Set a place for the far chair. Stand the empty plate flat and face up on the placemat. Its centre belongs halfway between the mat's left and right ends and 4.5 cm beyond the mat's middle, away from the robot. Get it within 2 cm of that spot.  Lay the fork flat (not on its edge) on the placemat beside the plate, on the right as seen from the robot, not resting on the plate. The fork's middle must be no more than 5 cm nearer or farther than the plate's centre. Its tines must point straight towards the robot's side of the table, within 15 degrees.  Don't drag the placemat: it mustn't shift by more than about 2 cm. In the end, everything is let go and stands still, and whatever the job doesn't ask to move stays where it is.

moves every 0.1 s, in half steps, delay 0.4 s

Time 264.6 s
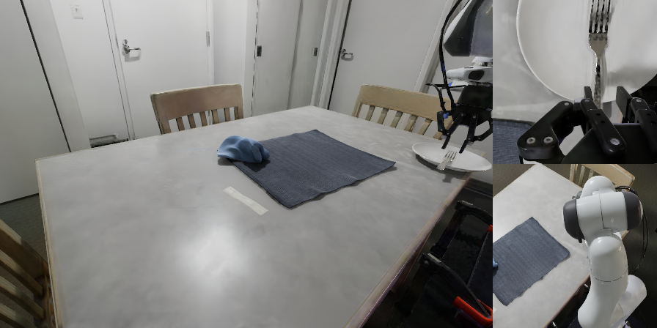C528 R649565404490599490566499425035e624413338

R506520509505496497500
R506520507505496495500e526506509
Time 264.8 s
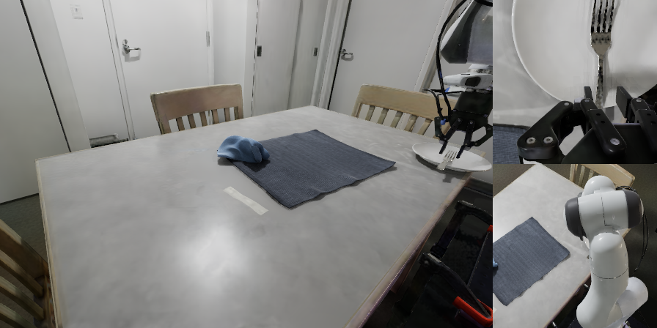C528 R649568403489599490566499425035e626414340

R507520507505496495500e529506511
R509518506505496495500
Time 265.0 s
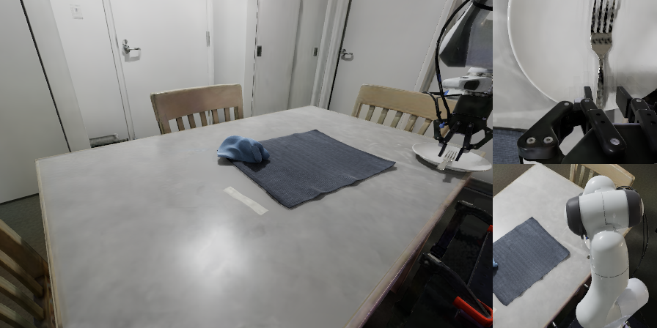C528 R649570403489599490566499425035e626415341

R511512504505500495500
R509506506503500493500
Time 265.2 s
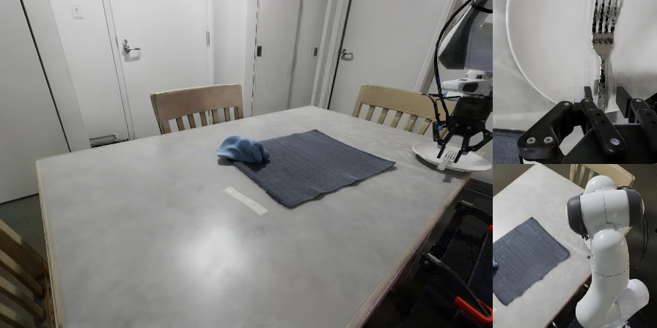C528 R648571403489599490566500425035e628415342

R507502507503500493500
R507500507503500493500
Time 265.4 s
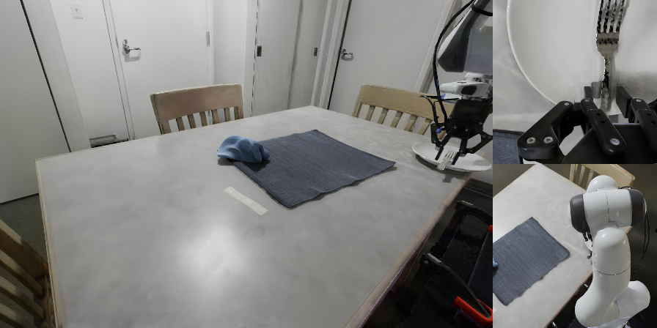C528 R648573403488599490567501426035e629416343

R507500507503500493500
R509500504503500493500
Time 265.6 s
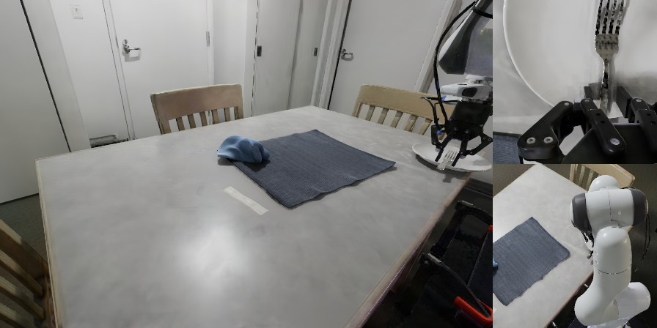C528 R648574403488599491567501426035e631416344

R507500503503500493500
R504500501
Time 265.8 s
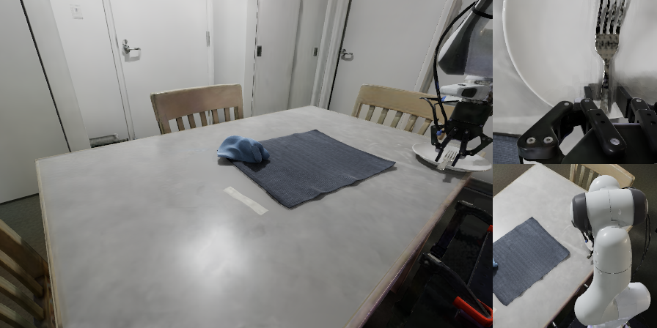C528 R648574403488599491567501426035e631417344

hold
R499500496
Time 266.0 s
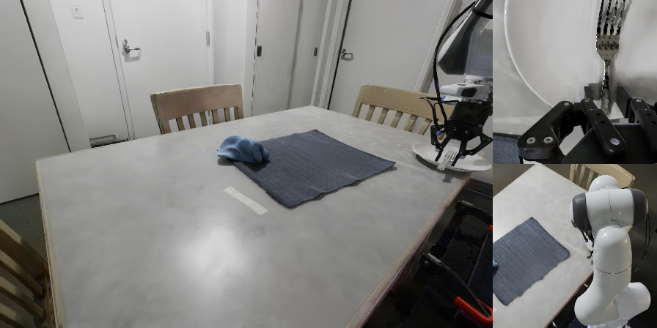C528 R648574404489599491567501426035e631417344

R499500494
R499500494
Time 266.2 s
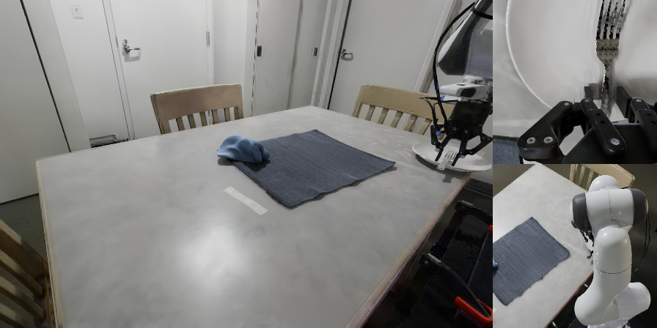C528 R649574404490599492568500426035e631417344

R499498494
R497498496
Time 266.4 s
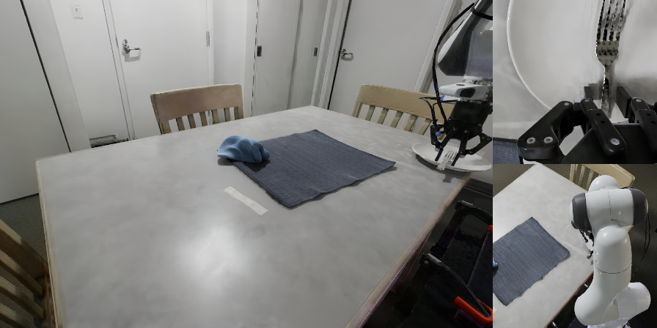C528 R649574405491599492567500426035e631417344

hold
R498496500
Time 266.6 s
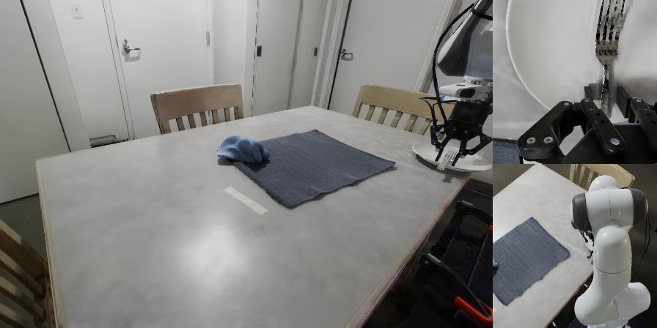C528 R649574404491599492567500426035e631417344

R498496500
hold
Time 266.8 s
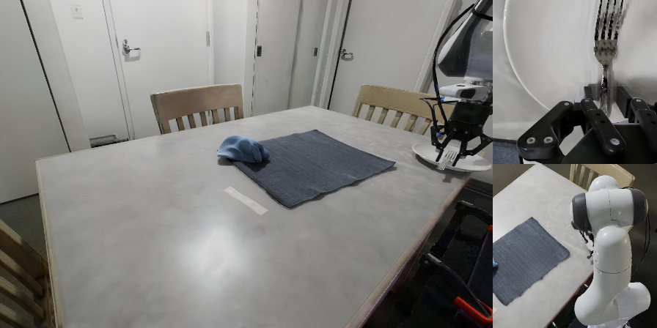C528 R649574404491599492567500426035e631417344

hold
hold
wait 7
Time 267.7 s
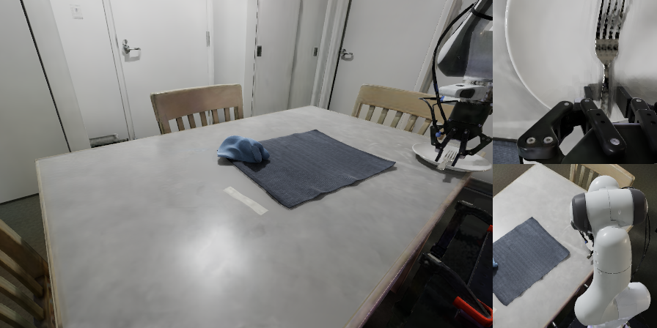C528 R649574404491599492568500426035e631417344

R502500500500500500465
R502500500500500500465
R502500500500500500468
R502500500500500500478
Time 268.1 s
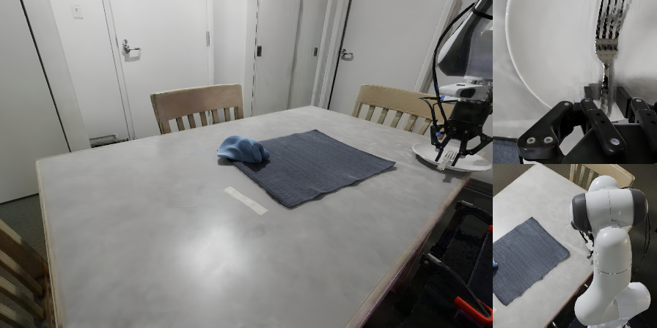C528 R649574404491599492567500426035e631416344

R500500500500500500488
R500500500500500500491
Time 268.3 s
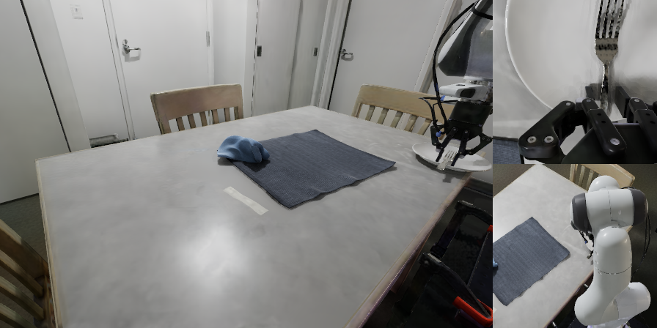C528 R649574404491599492567500426027e631416344

R500500500500500500491
R500500500500500500491
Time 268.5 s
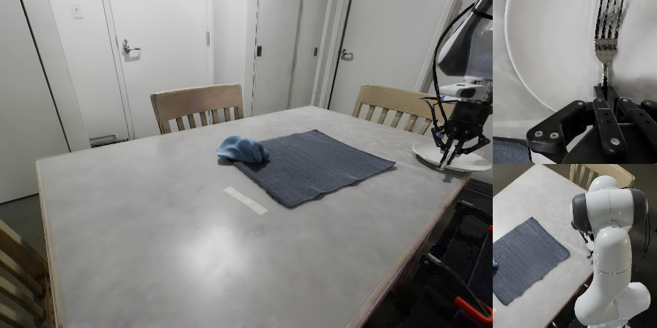C528 R649574404491599492567500426010e631416344

hold
hold
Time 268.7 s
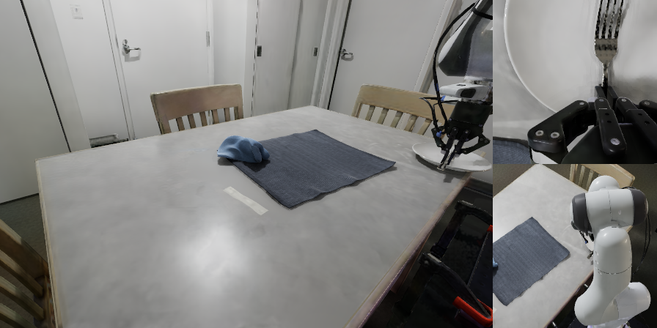C528 R649574404491599492567500426009e631416344

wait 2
R498474500500504500491
R498448500500508500491
R487422505500522500491
R475402507498534500491
R454408513498544498491
R439422521498550498491
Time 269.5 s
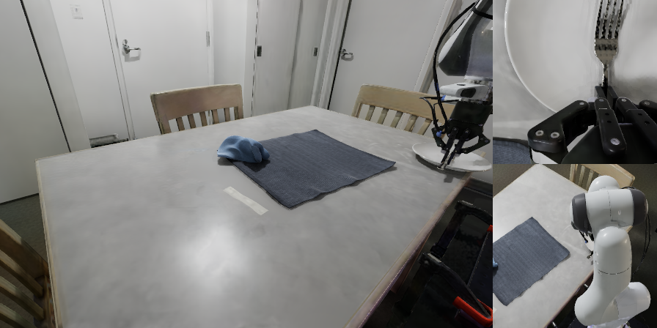C528 R650573404492599492567500425009e630416343

R424452526498550498491
R417476531497550496491
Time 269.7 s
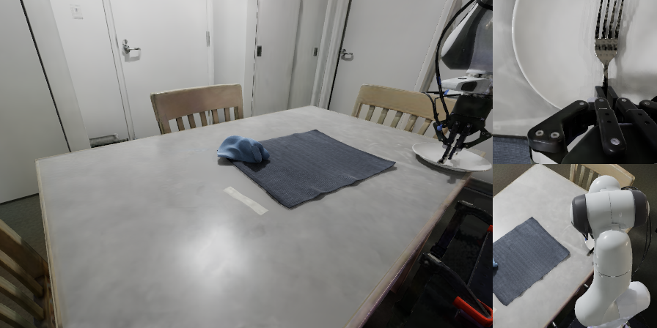C528 R649568405492599493562500422009e630414339

R435494523495538497491
R437502531495536497491
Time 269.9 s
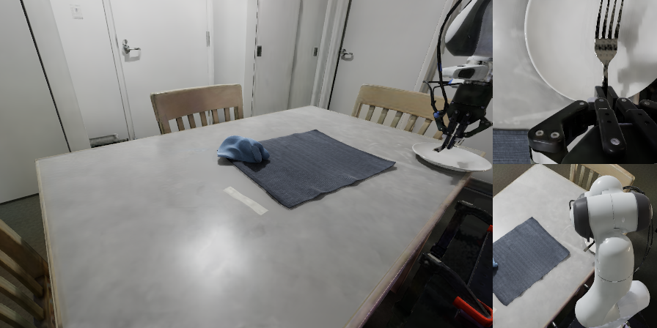C528 R646561407492600495553500415008e629411334

R435504542497538496491
R446506544497534496491
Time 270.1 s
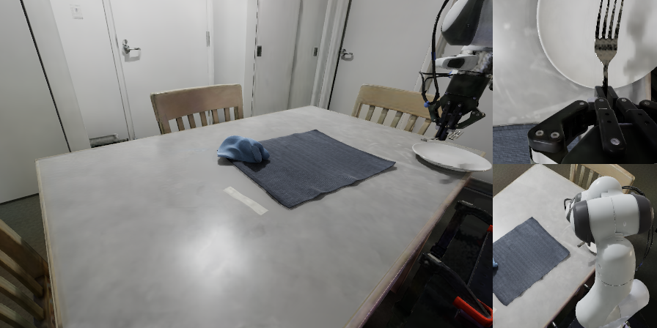C528 R640557410491600496542500409008e628409331

R435510552497536496491e481520537
R428514555497538496491e476524544
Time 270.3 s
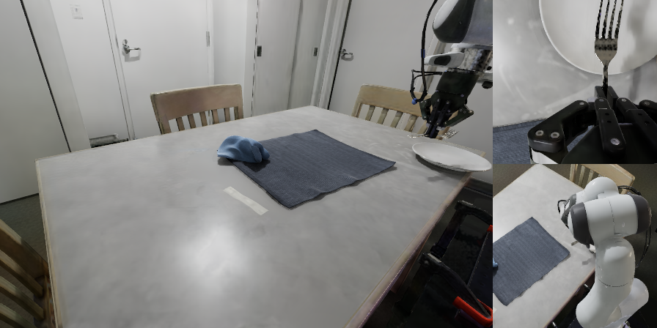C528 R634557411492600497532500405008e627409331

R439516553497534496491
R436518556497536496491
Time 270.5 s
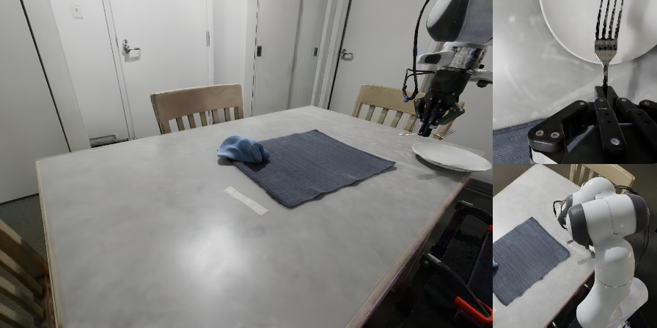C528 R629556412492600497523499403008e625409331

R432518559497538495491
R439518553497534495491
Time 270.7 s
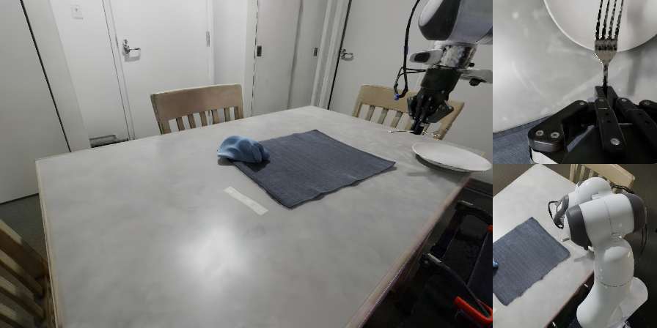C528 R624555414492600498514499401008e624410331

R429520555497534495491
R426520556495538495491
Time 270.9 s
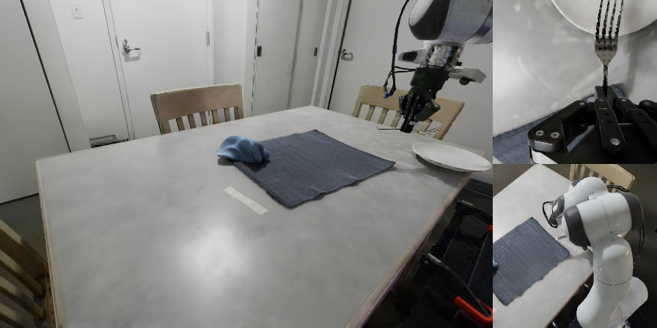C528 R619555417492600499505499400008e622410333

R437520551495532495491
R431520555495534495491
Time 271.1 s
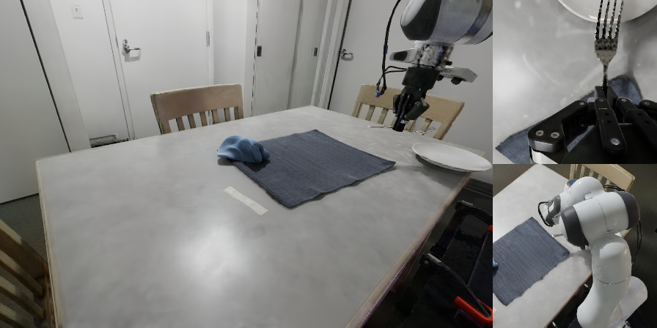C528 R614556420492600499495499400008e621411334

R428520555495538495491
R439518551495534495491
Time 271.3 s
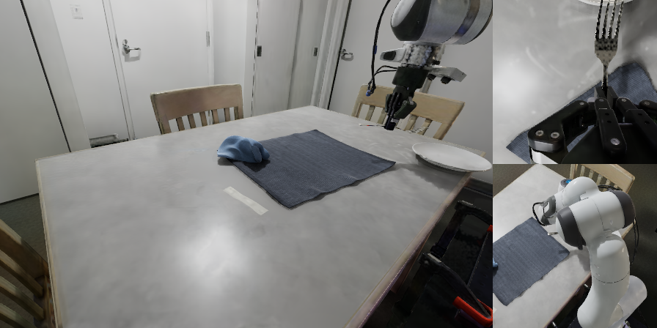C528 R609556423493600500487499401008e618412336

R433520552495536495491
R431520555495538495491
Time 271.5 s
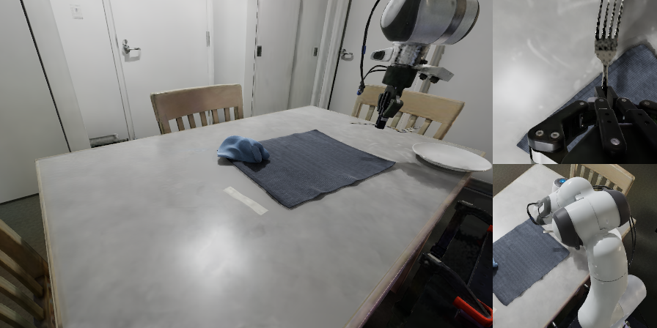C528 R603556426494600501478499403008e616414337

R441520551495534495491
R435522552495536495491
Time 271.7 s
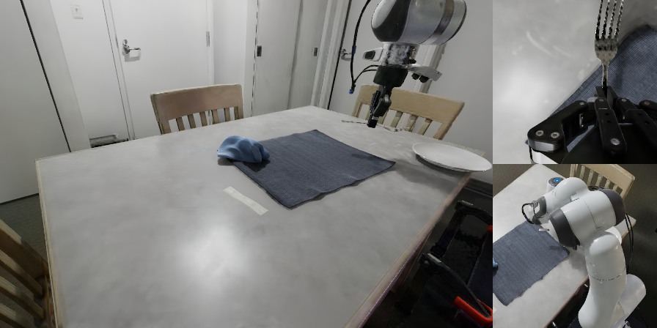C528 R598556429494600501469499405008e613415339

R429526555494540493491
R440526549495534495491
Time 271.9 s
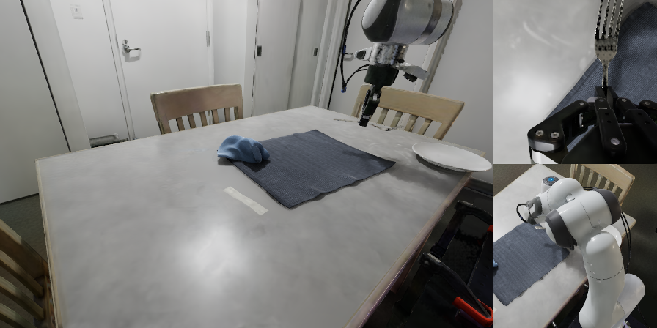C528 R593556431495600501460499408008e611417340

R437542550495538495491
R439556549495540495491
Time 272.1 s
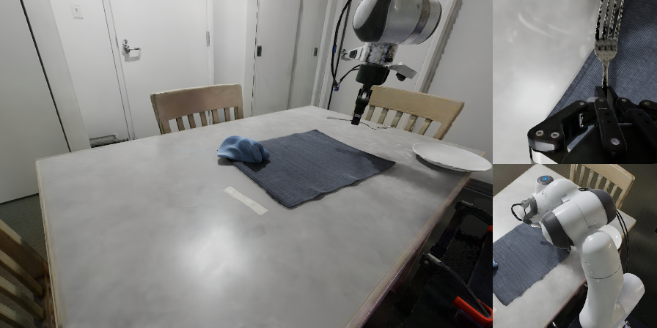C528 R588556434495600502452499412008e608418342

R453554542495534495491
R462566536495530495491
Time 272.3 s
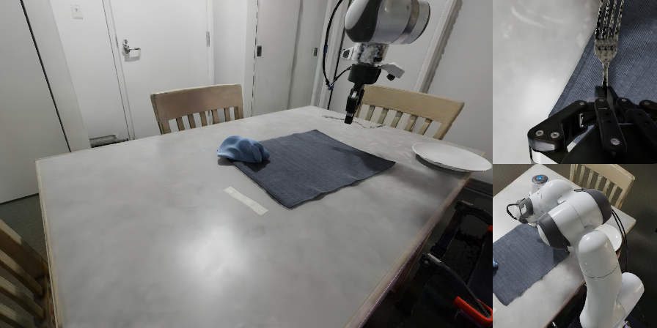C528 R583557437496600502444499417008e605420343

R473570528495526497491
R478570525495524497491
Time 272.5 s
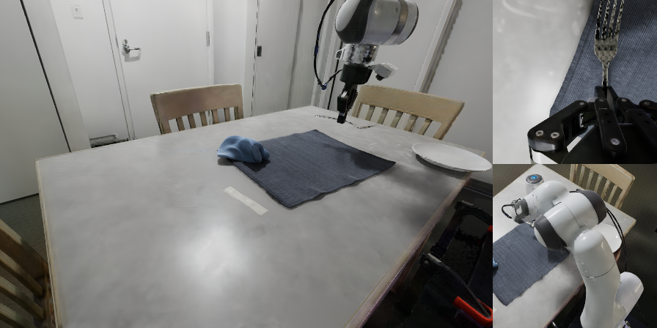C528 R579558439497600502437500422008e602423345

R484562522496520499491
R488556521498516498491
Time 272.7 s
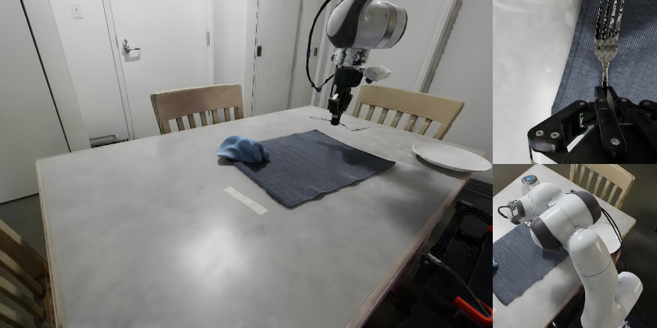C528 R575561441498600502430501428008e600426347

R489550518498512500491
R491546518498508500491
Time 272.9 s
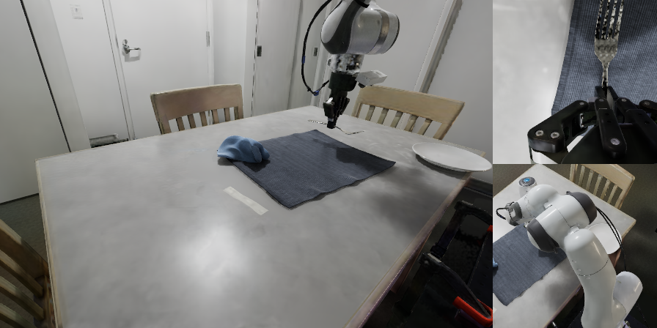C528 R574564442499600502426501433008e597429349

R491544516500508500491
R491542516
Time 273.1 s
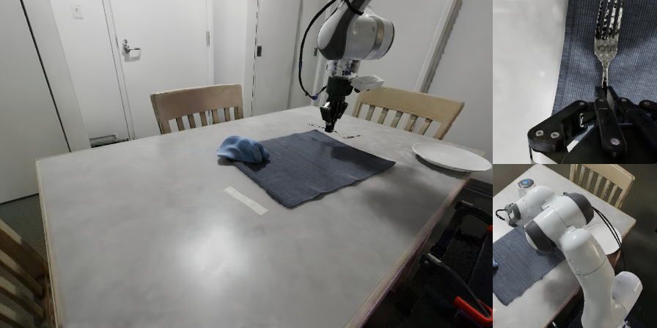C528 R573567443500600501423501436008e596431350

R491542516
R491544516
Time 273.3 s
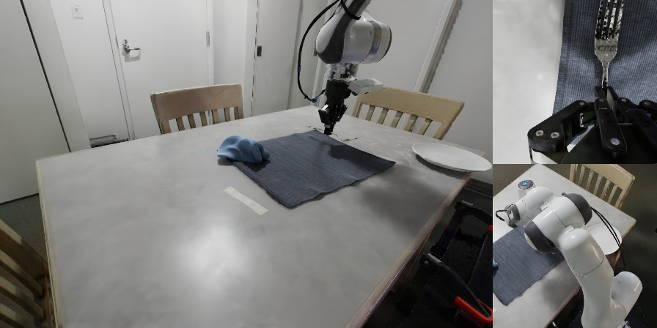C528 R573570443500600500421500438008e595433351

R491538516
R491534514
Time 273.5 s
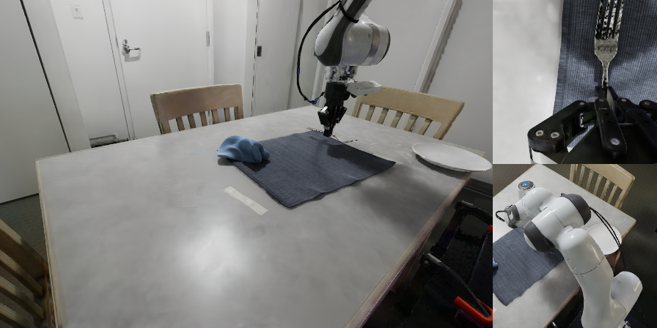C528 R573571443500600500421500439008e594434352

R491528514
R491524514
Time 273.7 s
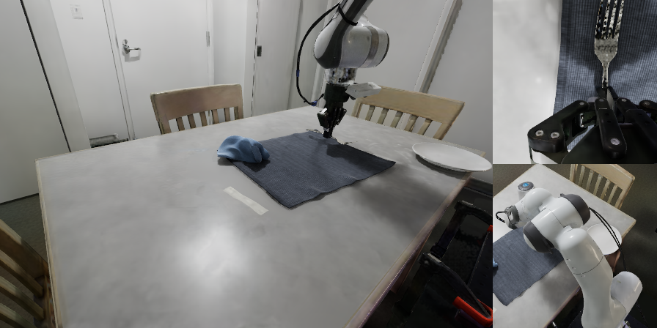C528 R573572443501600500420501440008e594434352

R490522512
R490524512
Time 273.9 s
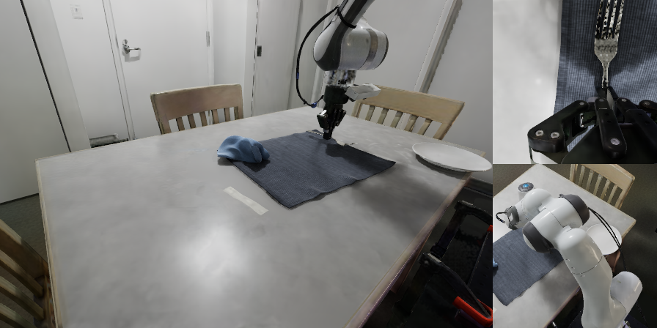C528 R573574443501600500420501440008e594435353

R492522512
R494518509
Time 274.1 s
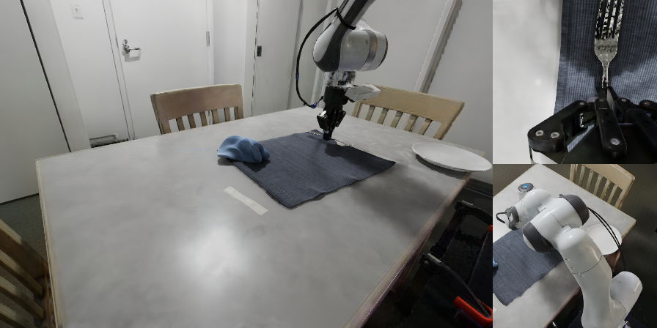C528 R573574443501600500420501440008e593436353

R495510505
R496502503
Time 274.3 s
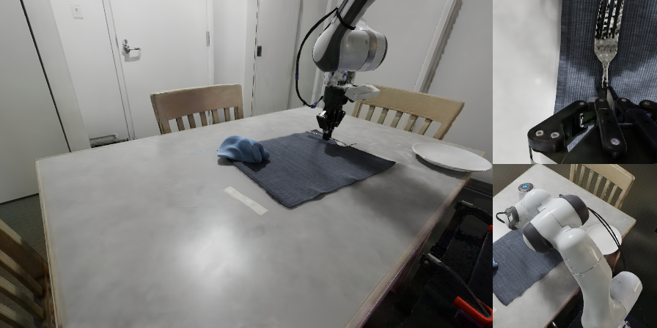C528 R573574444501600501420501440008e593436353

R498496500
R500496498
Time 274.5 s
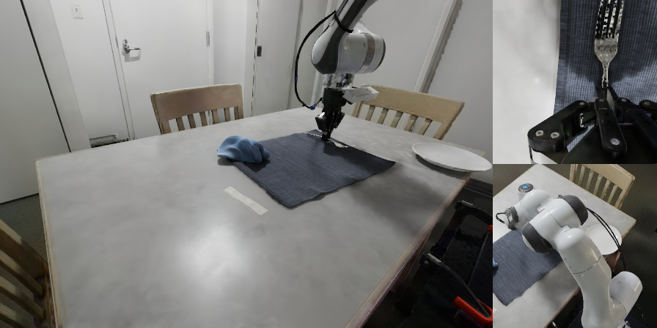C528 R572576444501600501419501441008e593437354

R501498496
R501498496
